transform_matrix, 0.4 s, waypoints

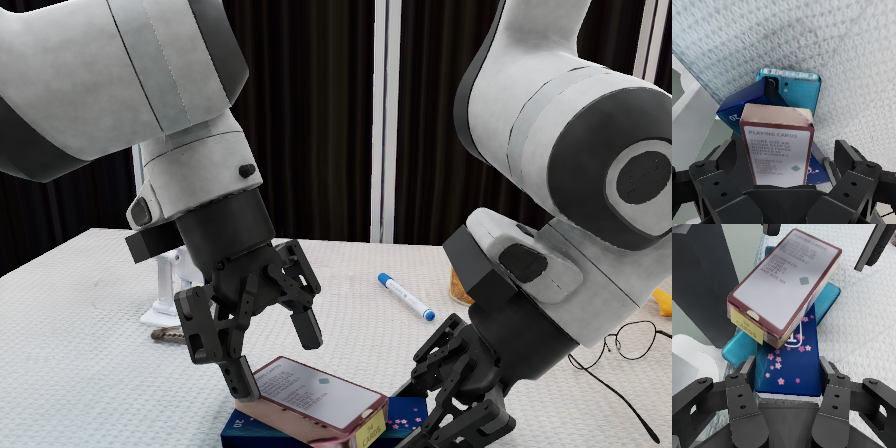R 264 -44 33, -6 66 -75, 99 11 1, 51. L 276 67 75, -18 -39 -90, 91 -42 0, 85. Camera -101 -28 333, 94 12 -31, 13 -99 0
right matrix: -0.092 0.994 -0.061 0.264 0.745 0.109 0.658 -0.044 0.661 0.015 -0.750 0.033; gripper: 0.051
left matrix: 0.378 0.908 -0.178 0.276 0.822 -0.418 -0.388 0.067 -0.427 0.000 -0.904 0.075; gripper: 0.085

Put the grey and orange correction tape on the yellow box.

right matrix: -0.079 0.994 -0.070 0.261 0.749 0.106 0.654 -0.061 0.658 -0.001 -0.753 0.047; gripper: 0.085
left matrix: 0.265 0.962 -0.064 0.325 0.937 -0.272 -0.219 0.122 -0.229 -0.002 -0.974 0.097
